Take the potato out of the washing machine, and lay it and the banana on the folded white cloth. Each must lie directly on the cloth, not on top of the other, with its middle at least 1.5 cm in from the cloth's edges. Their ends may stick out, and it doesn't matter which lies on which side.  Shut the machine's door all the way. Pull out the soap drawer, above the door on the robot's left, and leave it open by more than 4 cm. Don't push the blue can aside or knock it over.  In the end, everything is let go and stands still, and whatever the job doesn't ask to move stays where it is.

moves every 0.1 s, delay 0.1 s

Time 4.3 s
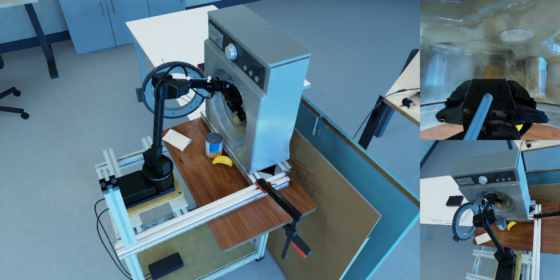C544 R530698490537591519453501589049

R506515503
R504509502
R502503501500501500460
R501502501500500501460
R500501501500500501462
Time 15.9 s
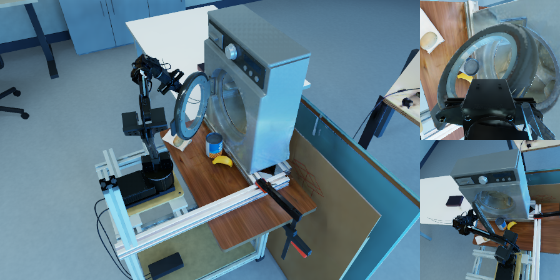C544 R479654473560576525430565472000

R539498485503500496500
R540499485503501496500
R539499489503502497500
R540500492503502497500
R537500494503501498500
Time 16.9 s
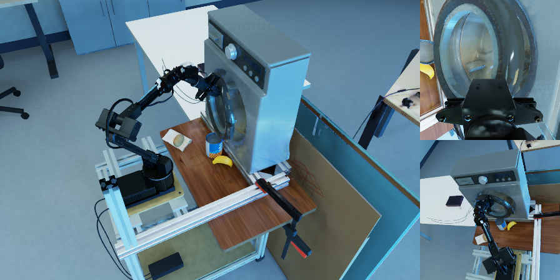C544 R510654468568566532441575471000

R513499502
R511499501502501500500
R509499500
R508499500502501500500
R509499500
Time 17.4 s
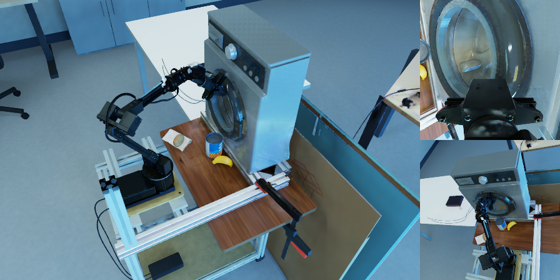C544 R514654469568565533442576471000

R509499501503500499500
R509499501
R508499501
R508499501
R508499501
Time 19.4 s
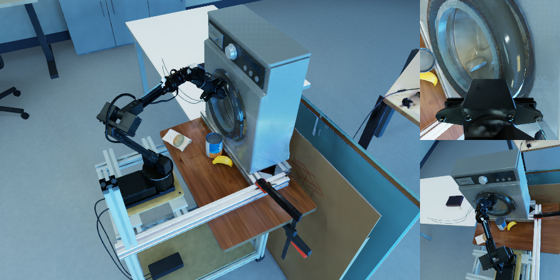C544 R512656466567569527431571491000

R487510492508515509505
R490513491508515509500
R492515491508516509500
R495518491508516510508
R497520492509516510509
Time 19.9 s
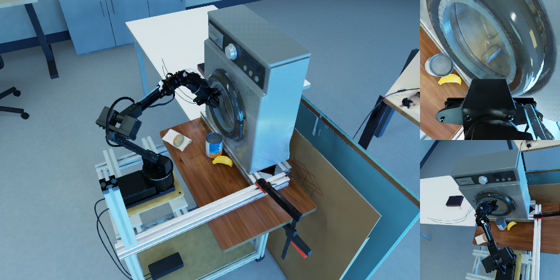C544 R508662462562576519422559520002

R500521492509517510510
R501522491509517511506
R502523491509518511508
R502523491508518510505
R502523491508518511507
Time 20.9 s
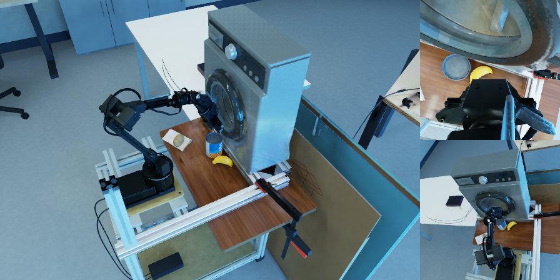C544 R508684455541590513435519574027

R502522491509519510507
R502522491509519511505
R502523491509519511508
R502522490508519510506
R502523490508519510508
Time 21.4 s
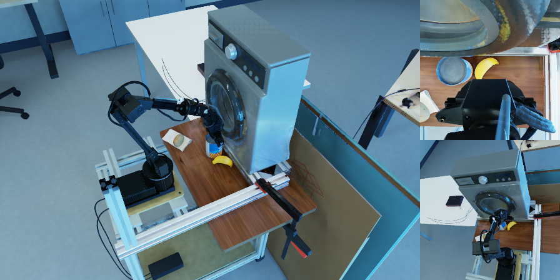C544 R509695451528595516458498591038

R502522492508519510505
R502522494508519511507
R502522496508519511505
R503522498508519510500
R503522499508518510500
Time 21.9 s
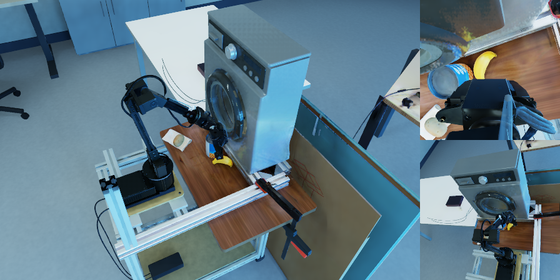C544 R509706450517596522490479597048

R503520500507517509500
R502518501506515508500
R502514502505512506500
R503507500503508503500
R503505499502507503500
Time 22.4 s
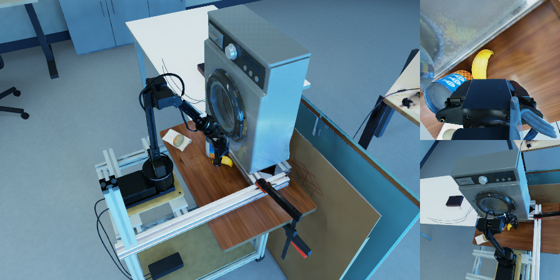C544 R509714451509595529514470594048

R504506501503508503500
R503507501503508503500
R504506501503507502500
R505506501503507502500
R505506501502508502500
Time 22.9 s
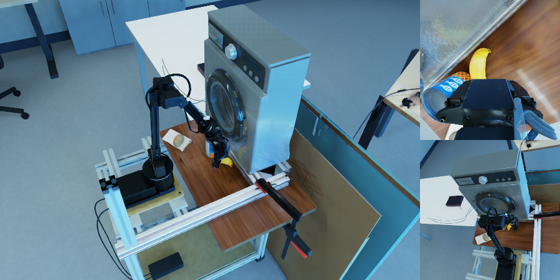C544 R509718452505595532524468592048

R505504500502507501500
R504502500502505501500
R504500499501503500500
R504499499
R504499499
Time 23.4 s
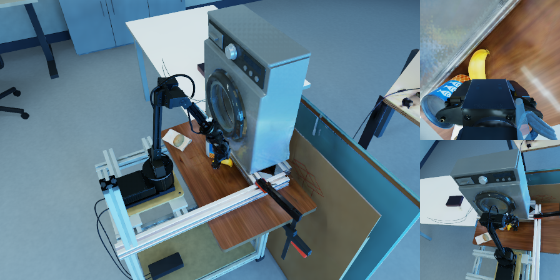C544 R509719452504594533529467590048

R504499499
R503499499
hold
hold
hold
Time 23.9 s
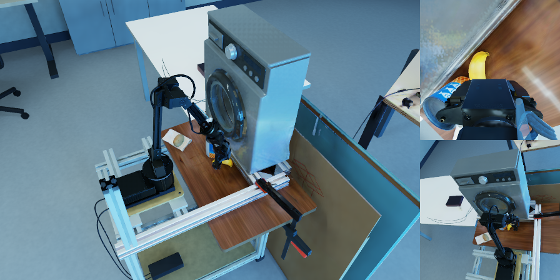C544 R510719452505594534530466589048

hold
R504507509
R508516518
R506518518
R502516518499497500500
R500513512
R499512509
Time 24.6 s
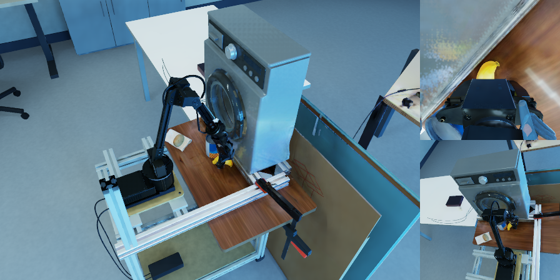C544 R514725458507594534533466588048

R499508505499499501494
R498505502499498501494
R498503501500498500486
R498503500500499500489
R498502501500499500462
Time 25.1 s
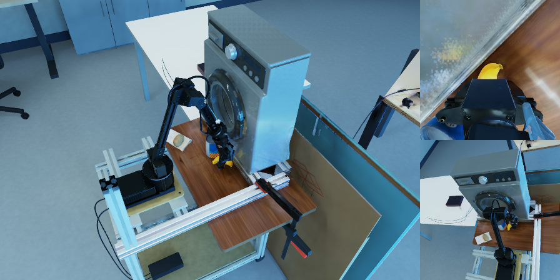C544 R514728459506594534532466588036

R497502500499499500466
R498501500499499500472
R497501500499499500473
R498501500499499500473
R495492492
R492483484
R490473477
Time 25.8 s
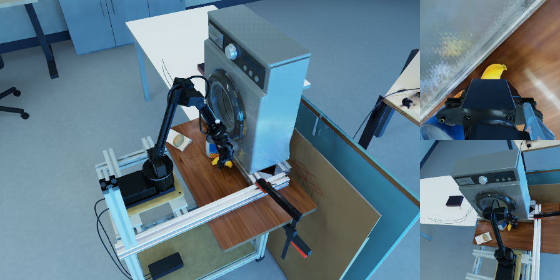C544 R513727458507594533530466589027

R491469473
R495480483
R499493494
R498499498
R498500498
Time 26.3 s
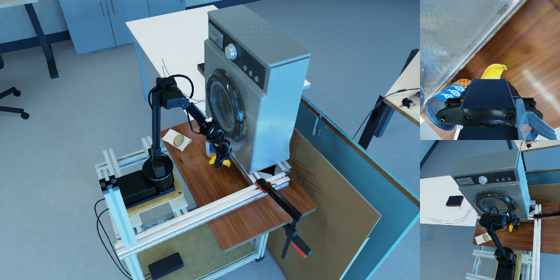C544 R511718451508594534529465589027

R498500498
R497500498
R498500499
hold
hold
hold
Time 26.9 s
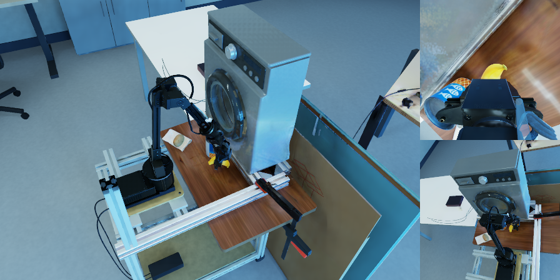C544 R511718451507594534530466589027

R487496505498496500490
R473492510496492500490
R468489515497489498490
R468491520497488498490
R469493523496488498490
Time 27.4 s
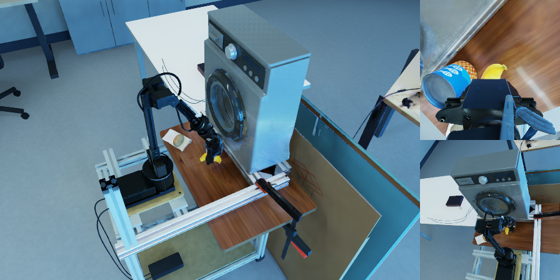C544 R500715454504596529523471593027

R469495524496487499490
R470496526496487499490
R472498529496487498490
R473499530497487498490
R473499531497487499490
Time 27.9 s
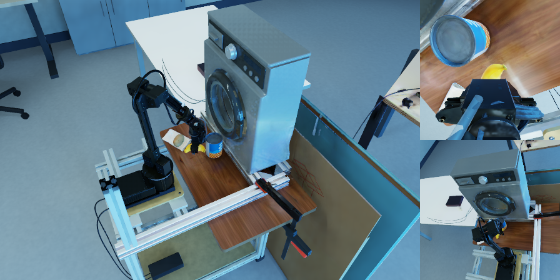C544 R485713466501598522507478597027

R472500531496488499490
R472501530496488499490
R472501531496487499490
R473502531496488499490
R474502530496488499490
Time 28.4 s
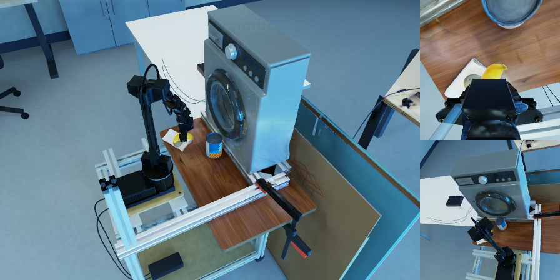C544 R473713480499599515490485598027

R475502531496489500490
R475503532496489500490
R475503532496489499490
R479511526496491499490
R483517520498493500490
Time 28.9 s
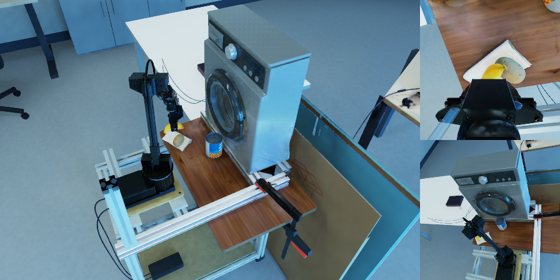C544 R463714493498600509476491597027

R487518514498494500490
R491511510499496500490
R493510506
R495512503
R496513502
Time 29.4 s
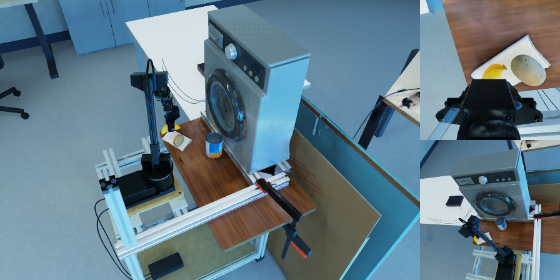C544 R460721498498600505471495596027

R496511502
R495509502
R495508502
R496508502
R496509502
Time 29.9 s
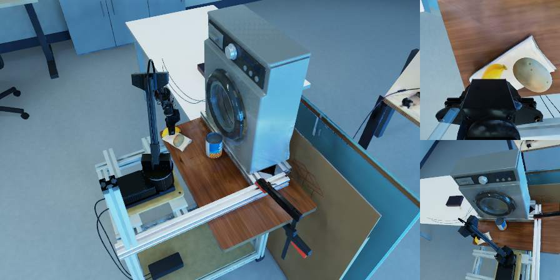C544 R460725498499600505471495596027

R495507502
R496504502500499500517
R495502503501499500517
R495501503501499501514
R496501503
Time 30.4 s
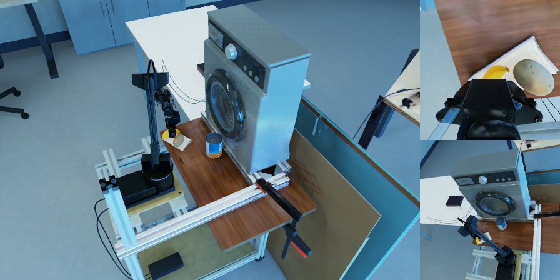C544 R460727498499600505471495596042

R496501502
R497501502
R497501501
hold
hold
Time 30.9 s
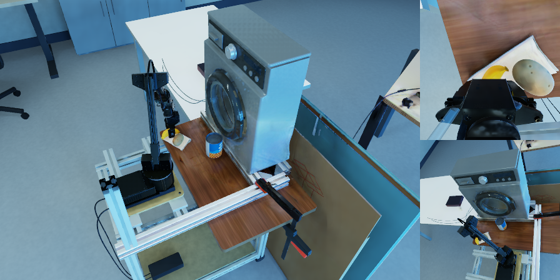C544 R459727498499600505470495595042

hold
hold
hold
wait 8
R501481499499498497500
R501462499498496495500
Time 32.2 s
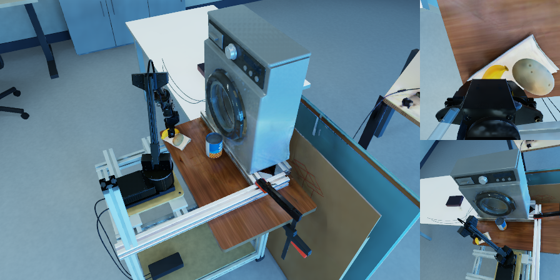C544 R459726497499600503470497595042

R502457501497491491500
R503462502496488487500
R505467501495487486500
R506468502496487486500
R510468501496488485500
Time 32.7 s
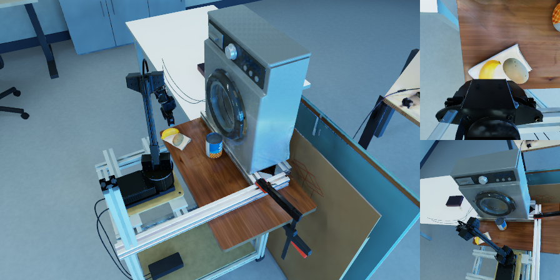C544 R461708498518598496454512588042

R512468501496488485500
R512468502496487486500
R513468502495487486500
R513468501495488486500
R512468501495488486500
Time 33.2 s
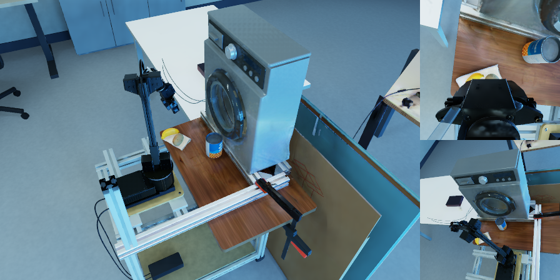C544 R467693498543590493442533574042

R513467501495488486500
R513467501495487485500
R513466501496488485500
R513467501495488486500
R513467501495488486500
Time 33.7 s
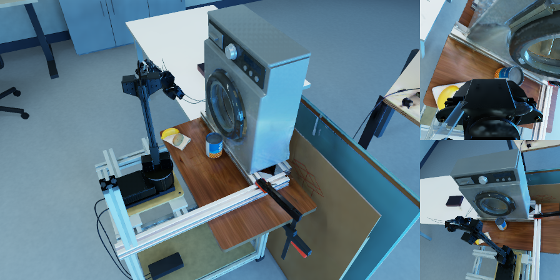C544 R473678499564576497437555555042

R513467501496489485500
R513467500495488485500
R512467500495488486500
R513467500495489486500
R512466500496489485500
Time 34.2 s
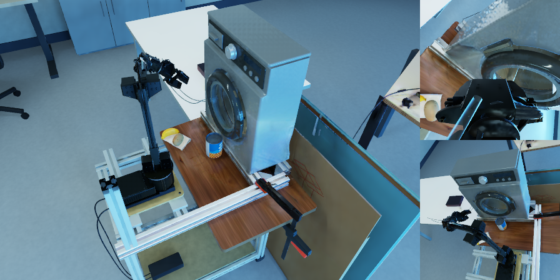C544 R479665500579560506442573537042

R513467499496489485500
R512467499495489486500
R513467499495489486500
R514467499495489485500
R514467499495489485500
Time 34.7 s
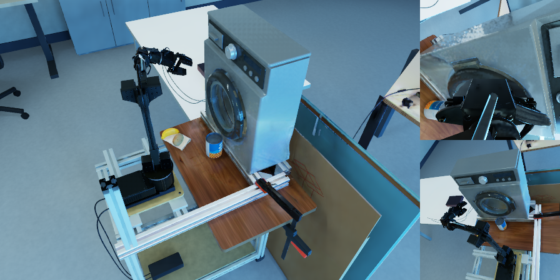C544 R483648501589540520456588518042

R514469498495489486500
R515468497495490486500
R517468496495491485500
R517469497496490485500
R517470497495490485500
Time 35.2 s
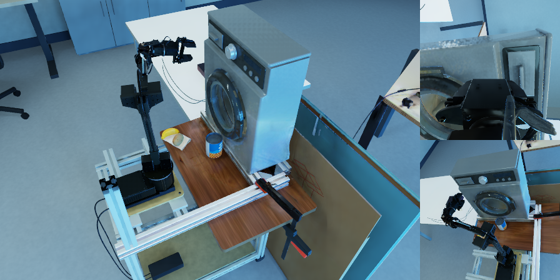C544 R489632503590518540480598501042

R524476500499495486500
R528484503503500489500
R526491504502502491500
R521493504501501493500
R518496504501501496500
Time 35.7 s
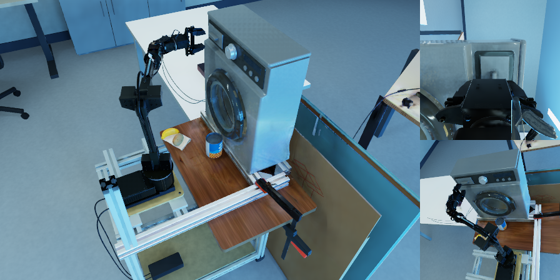C544 R497624505589503546497600499042

R516497502501502498500
R513498502
R512497501
R511497500
R510497500
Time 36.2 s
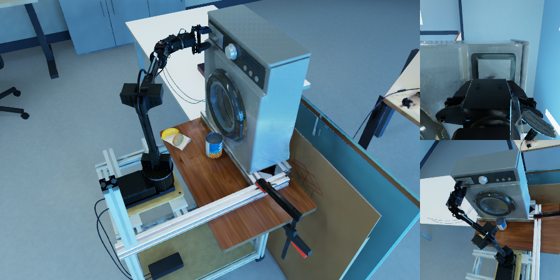C544 R503624507589502546498600500042

R510498501
R510498501
R508498499
R506497498500502498460
R505497498500501498460
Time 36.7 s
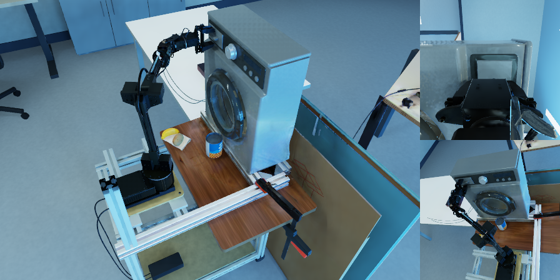C544 R504624508589502546498600500029

R504498498500501499472
R504500498500502499491
R504500498500501499494
R504500498500501500494
R503501498500501500494
R503500498
R503500498
R503500499
R502500499
R502499499
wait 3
R490500494
R481500489
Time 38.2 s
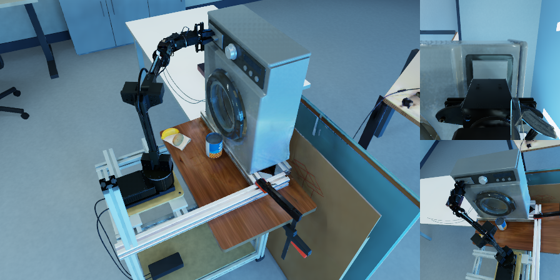C544 R505622508589500546500600500007

R477501489
R482500492
R484501493
R484501493
R484501493
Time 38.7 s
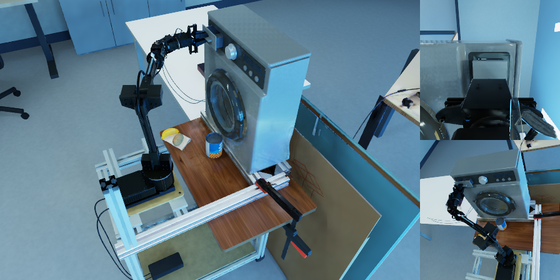C544 R498622505588499547501600501007

R486501493
R487501494
R488501494
R488500494
R488501495
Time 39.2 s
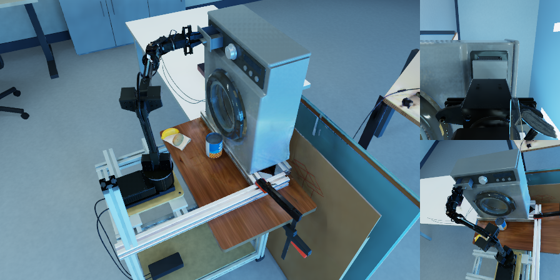C544 R494622503588499547501600501007

R489501495
R491501496
R493501497
R494501497
R494501497
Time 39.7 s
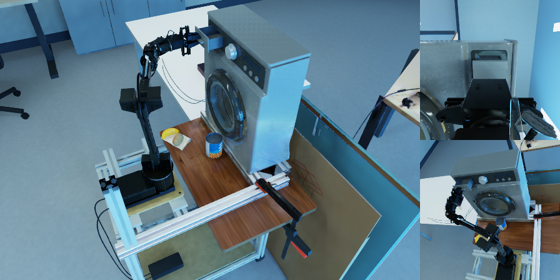C544 R493622502588499547501600501007

R494501497
R496501498
R498500499
hold
hold
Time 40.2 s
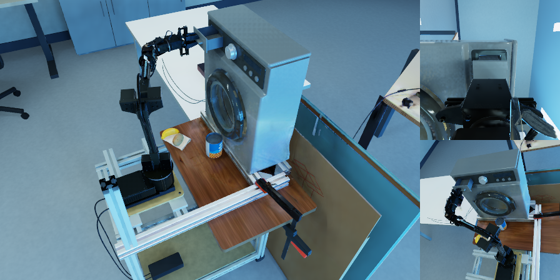C544 R492622502589499547501600501007

hold
R500500500500500500520
R500500500500500500520
R499500502500499500514
R499498502
R499498502
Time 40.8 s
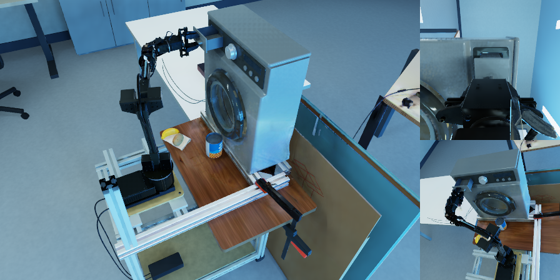C544 R492623501589500545500600501025

hold
hold
R488500495500500499511
R479500491500500499511
R481498493501499500506
R481482495500498500511
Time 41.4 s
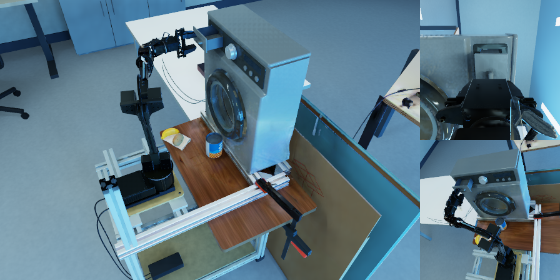C544 R489623499590500543500600501035

R481466492500499500511
R486473495502498501506
R493490498
R498500500
R497501501
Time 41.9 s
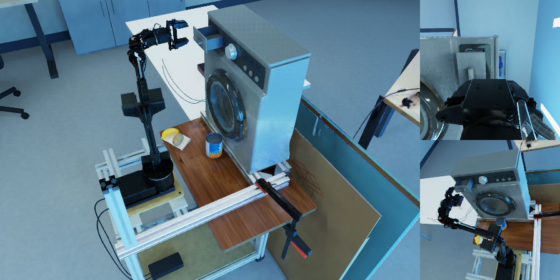C544 R484614496590499544500600502045

R498500500
R498500500
R498500501
hold
hold
hold
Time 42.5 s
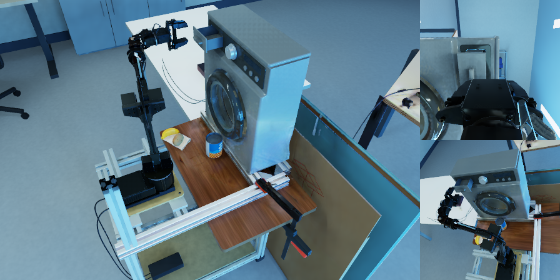C544 R483614496589500545500600501045

hold
hold
hold
hold
hold
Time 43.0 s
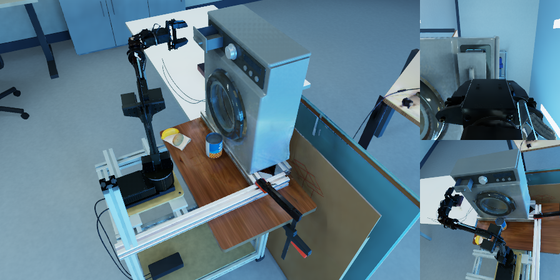C544 R483614496589500545500600501045

hold
hold
hold
hold
hold
